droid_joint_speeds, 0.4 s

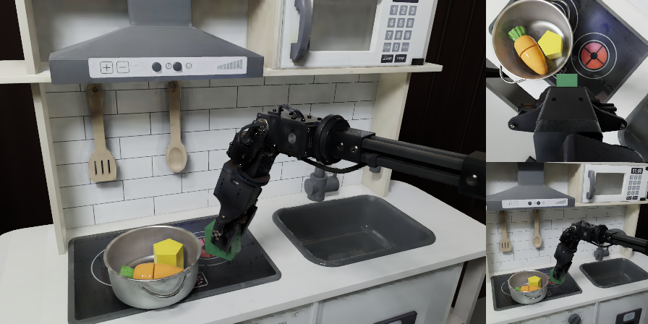R joints 18 -6 10 6 69 -21, 296 110 75, 25 19 -95, 61 -79 0, 26. Camera -101 287 351, 83 -40 -38, -42 -91 4

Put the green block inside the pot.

[0.25, 0.16, -0.42, -0.26, 0.21, 0.80, 1.00]
